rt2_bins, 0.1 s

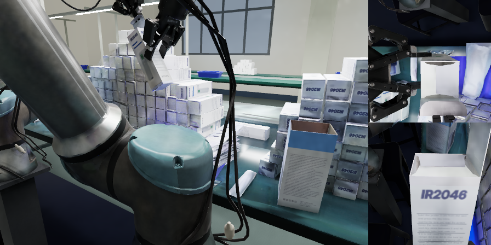R 280 -44 340, 0 50 -87, 100 -1 0, 48. L 317 41 443, 8 -50 -86, 0 87 -50, 5. Camera -245 -486 347, 80 53 -29, 55 -84 0

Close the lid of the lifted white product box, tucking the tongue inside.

0 128 128 128 128 128 128 118 125 127 127 128 128 128 238
